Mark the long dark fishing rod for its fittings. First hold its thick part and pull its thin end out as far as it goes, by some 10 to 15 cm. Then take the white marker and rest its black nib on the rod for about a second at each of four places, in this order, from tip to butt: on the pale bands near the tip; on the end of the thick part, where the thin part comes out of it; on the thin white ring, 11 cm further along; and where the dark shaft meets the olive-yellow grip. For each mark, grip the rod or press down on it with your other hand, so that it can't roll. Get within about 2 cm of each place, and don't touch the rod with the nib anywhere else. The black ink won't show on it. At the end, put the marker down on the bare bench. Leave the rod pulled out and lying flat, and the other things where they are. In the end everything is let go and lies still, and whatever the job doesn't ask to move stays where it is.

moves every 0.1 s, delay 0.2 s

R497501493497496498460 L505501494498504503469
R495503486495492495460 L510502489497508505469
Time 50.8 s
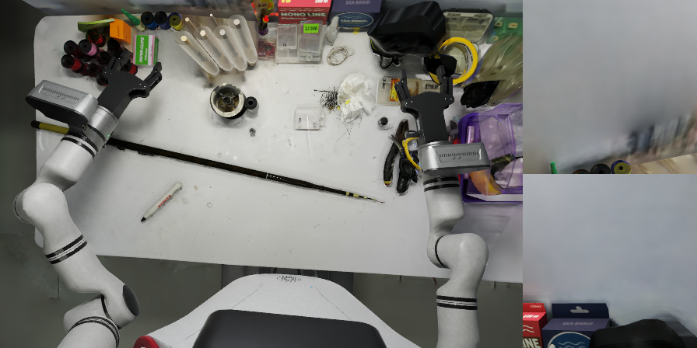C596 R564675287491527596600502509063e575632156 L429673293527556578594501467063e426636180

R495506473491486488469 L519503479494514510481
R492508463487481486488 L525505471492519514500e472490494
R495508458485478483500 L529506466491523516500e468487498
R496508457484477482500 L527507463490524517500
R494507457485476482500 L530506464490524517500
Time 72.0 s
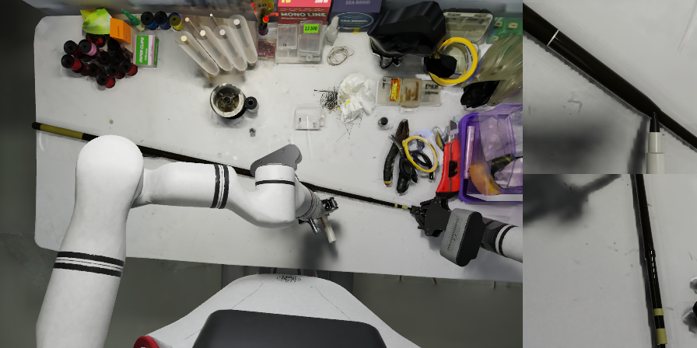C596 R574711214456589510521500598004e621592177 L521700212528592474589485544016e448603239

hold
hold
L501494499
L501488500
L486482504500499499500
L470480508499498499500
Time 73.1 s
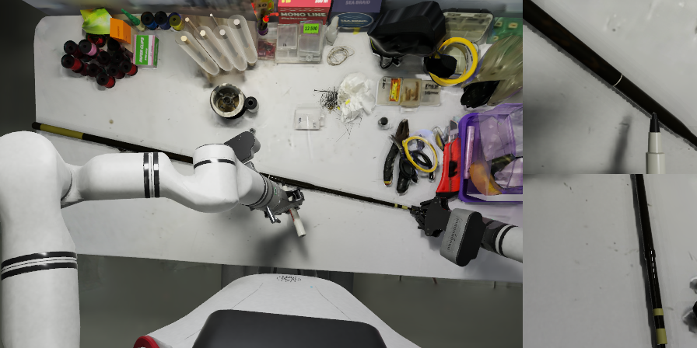C596 R574711214456589510521500598004e621592177 L500693217532590471586485548016e426598238

L496502501
hold
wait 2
L500504500
L500507499499500499500
L500508499
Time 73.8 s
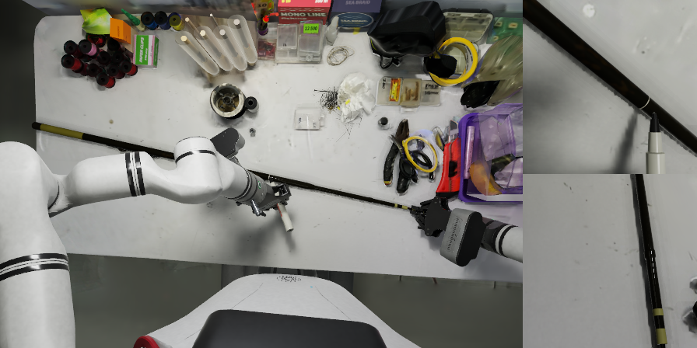C596 R574711214456589510521500598004e621592177 L497696218533590471586485549016e421601235

L500507499
L501505498
L501505498
L501504499
L500502499
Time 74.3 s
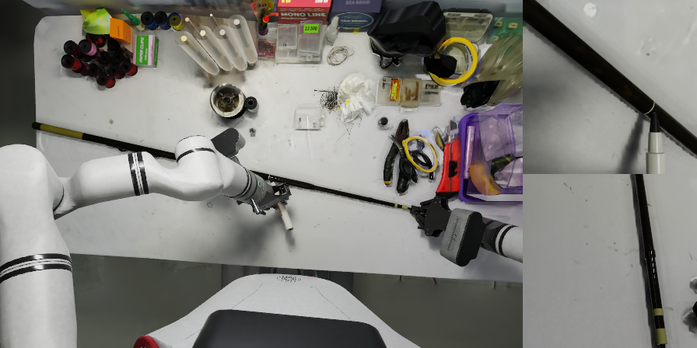C596 R574711214456589510521500598004e621592177 L497699217533589470586485549016e421603234

hold
L500501500
L500501499
L500502499
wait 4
L499494500
L499488500
L490476503500504501500
L480468506501508502500
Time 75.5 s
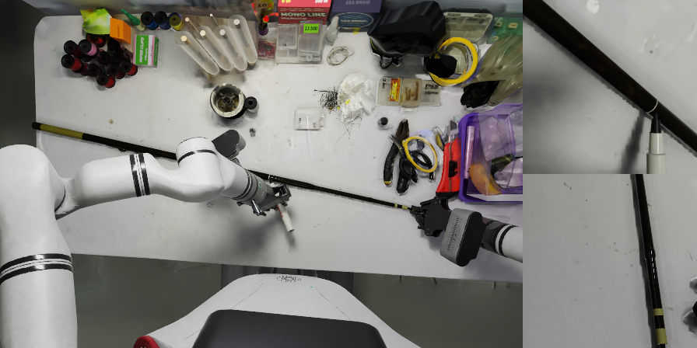C596 R574711214456589510521500598004e621592177 L497698217533589470586485550016e421601235

L460480512502515503500
L443494514502522505500
L436499516501521507500
L439498515501521506500e489493496
L438498515501522506500e489495495
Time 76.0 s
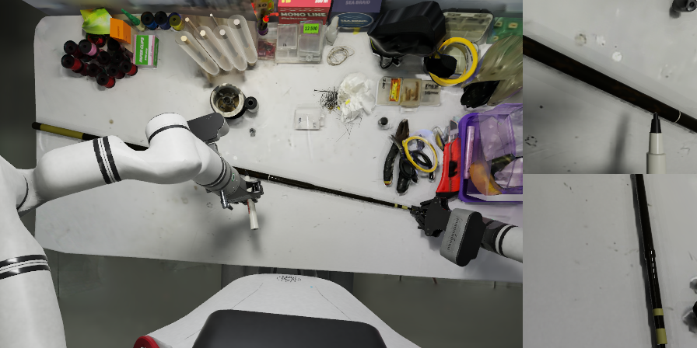C596 R574711214456589510521500598004e621592177 L475690222516592464598490519016e415592236

L437499514501522507500
L437499515501521507500
L437498515502522506500
L437498516502522506500
L437499514501523506500
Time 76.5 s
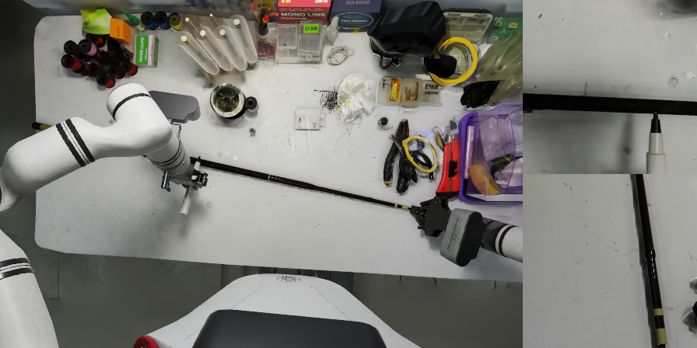C596 R574711214456589510521500598004e621592177 L442690230491593465597501476016e410588234

L437499515502522506500e485496489
L436498515502522506500e482497487
L437498514502522506500
L438499514502522506500
L438499514502523506500
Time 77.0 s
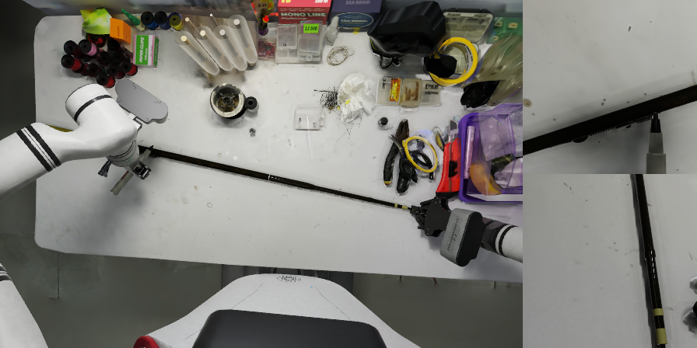C596 R574711214456589510521500598004e621592177 L408690238468592477577511437016e402584228

L437499514502523506500
L438498514502522506500e479496475
L438498515502522506500e478498472
L444502512502520505500
L448505511502518505500
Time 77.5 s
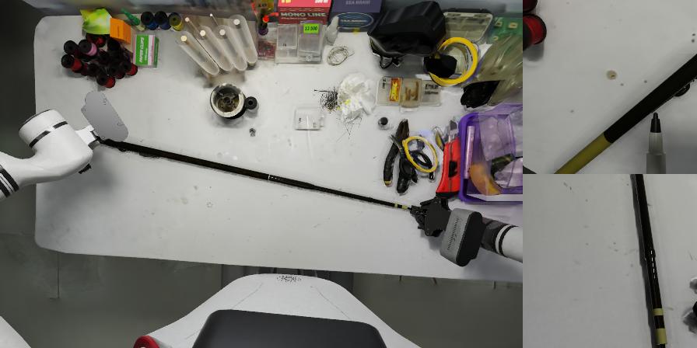C596 R574711214456589510521500598004e621592177 L376689246452588497540519410016e393581219

L468514507501511503500
L486521503501504501500
L501516502e499517494
L501504500e498509494
hold
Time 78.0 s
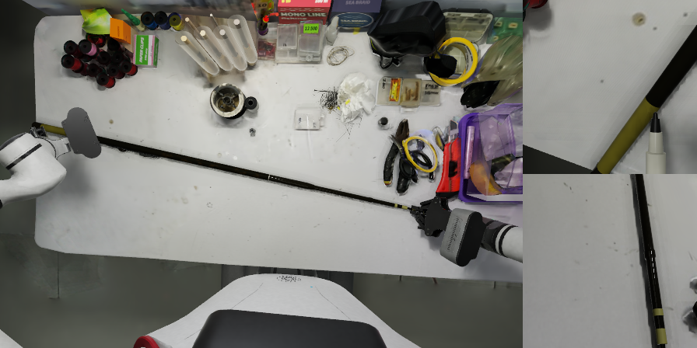C596 R574711214456589510521500598004e621592177 L361696249448585508522522405016e389583213

hold
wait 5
L497504501
L494508501500500498500
L496509500
L499507499
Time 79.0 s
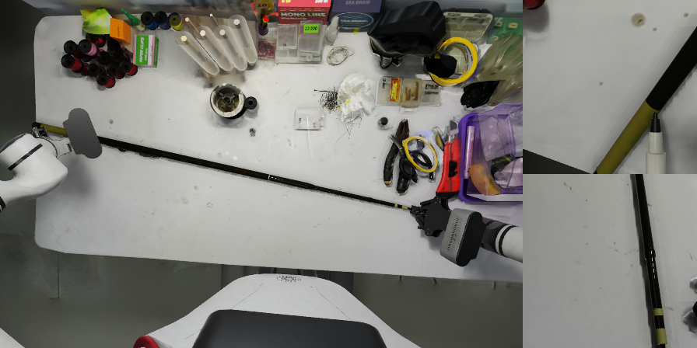C596 R574711214456589510521500598004e621592177 L360697250449586508522522405016e388586212

L501507500
L499506500
L500504500e499507495
L500502500e499506495
L499502499
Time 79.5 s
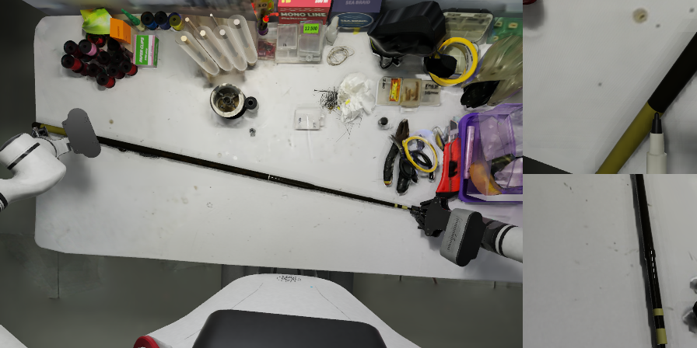C596 R574711214456589510521500598004e621592177 L360700250450586508522522405016e389588211

L499501499
hold
L500501499
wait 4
L499494500
L499488500
L510486490499501493500
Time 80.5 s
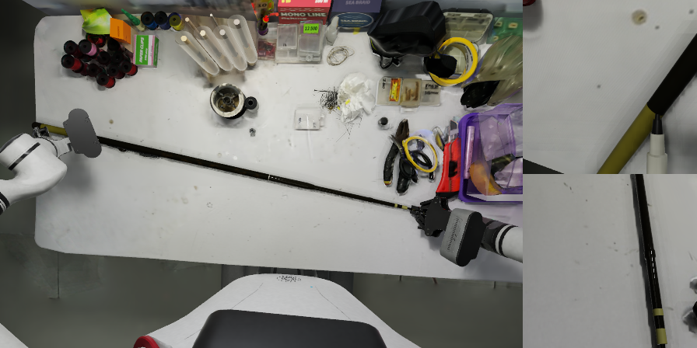C596 R574711214456589510521500598004e621592177 L360700250450586508523522405016e387587209

L521488480497503485500
L530499466495502477500
L537509459494502472500
L531516465495500476500
L521518475497498483500
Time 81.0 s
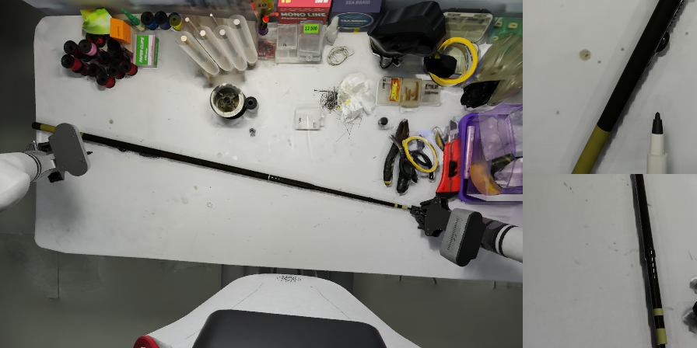C596 R574711214456589510521500598004e621592177 L373698237481598502520506402016e383579202

L513522488499498491500
L505525496499498497500
L502519501
L503513500
L501506502
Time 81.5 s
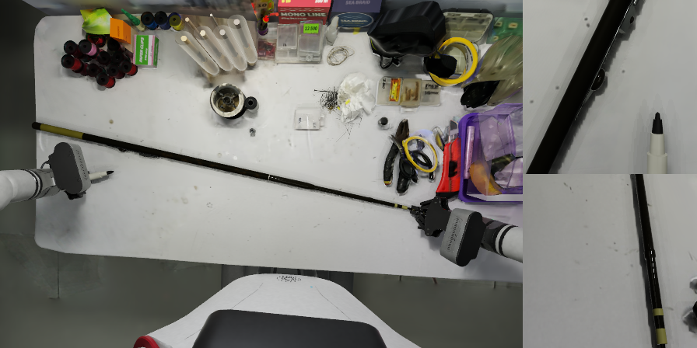C596 R574711214456589510521500598004e621592177 L378709230496600498523499403016e382584197

hold
hold
hold
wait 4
R500500500500500500514 L499500500500500500514
R500500500500500500514 L500500499500500500512
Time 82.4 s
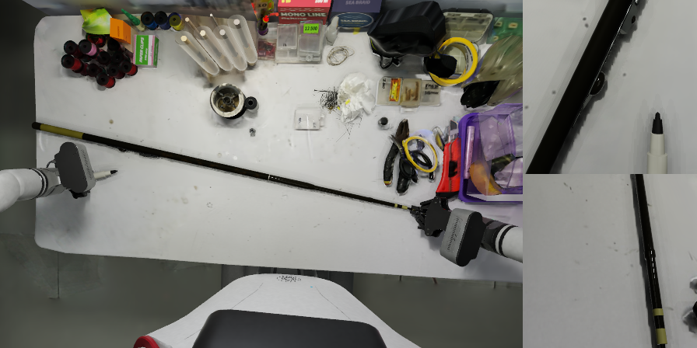C596 R574711214456589510521500598004e621592177 L379710230496600498523499403016e383586197

R500500500500500500510 L501500499500500500508
hold
hold
hold
hold
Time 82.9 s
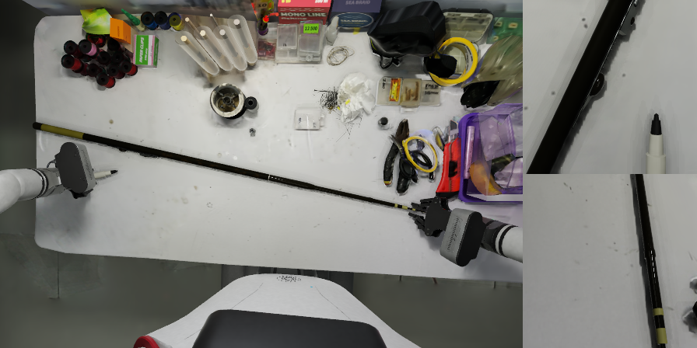C596 R574711214456589510521500598017e622590177 L378710230496600498522499403026e383583197

R500485500 L500485500
R500471500 L500469500
R508461499 L505458499
R513455499 L513454496
R516463496 L515463495
R516472495e500477485 L514472495
R509485496e499490489 L508485497
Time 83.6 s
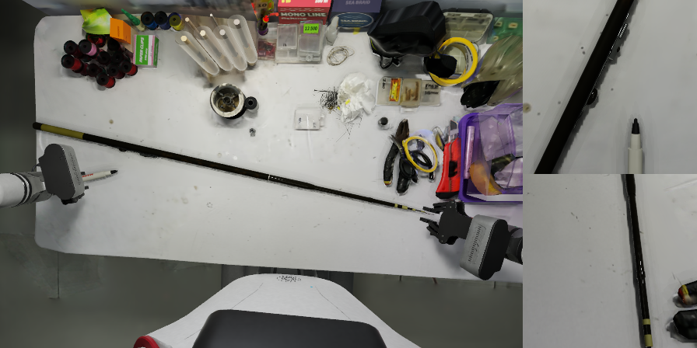C596 R577692214455589510521499598017e624577174 L384691229496600498523499403026e381571195

R502496496 L501495501
hold
hold
hold
hold
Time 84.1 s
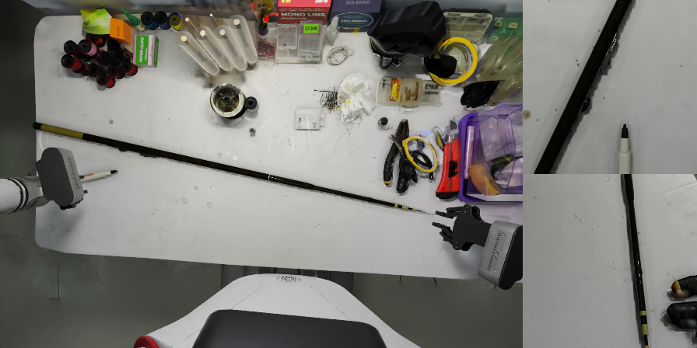C596 R579688213456589510522500598017e623573171 L386688228496600498522499403026e382566194

hold
hold
hold
hold
hold
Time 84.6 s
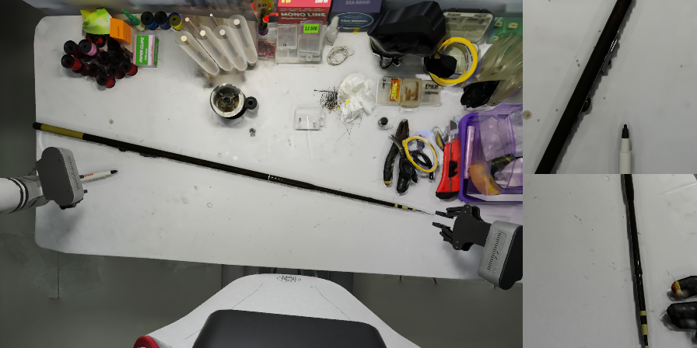C596 R579688213456589510521500598017e623573171 L386688228495600498522499403026e382566194

hold
hold
hold
hold
hold
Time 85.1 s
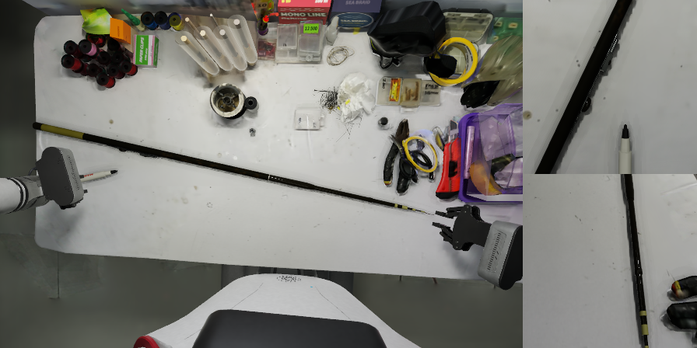C596 R579688213456589510521500598017e623573171 L386688228496600498522499403026e382566194

done
